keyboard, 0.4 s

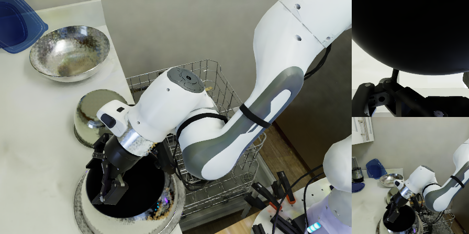R -188 647 312, -61 76 -21, 32 -1 -95, 88. Camera 759, 0 79 62, 100 0 0

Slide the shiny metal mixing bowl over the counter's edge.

> r1
